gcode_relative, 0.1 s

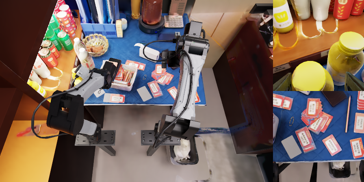R 268 -222 298, 45 0 -89, -2 -100 -1, 98. L 263 252 149, 31 85 -43, 94 -35 -1, 63. Camera -174 -39 869, 47 -1 -88, 0 -100 1

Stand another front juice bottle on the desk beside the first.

T2 G91 G1 X-3.7 Y-12.1 Z18.5 A-1.7 B0.8 C-2.5 S69.1
